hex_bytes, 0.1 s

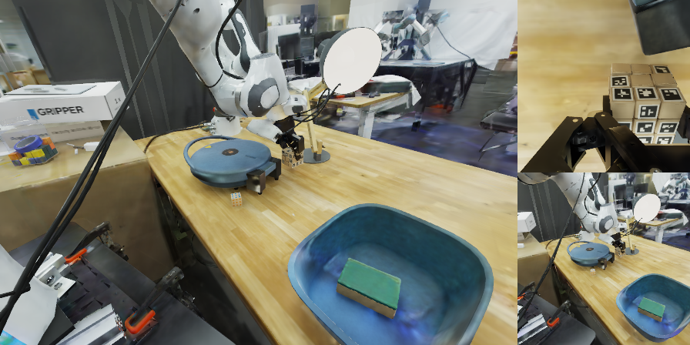R 98 347 749, 26 94 20, -58 -1 81, 57. Camera 423, -3 48 88, 100 6 0

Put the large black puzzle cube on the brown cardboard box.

7FB81074480080080077D
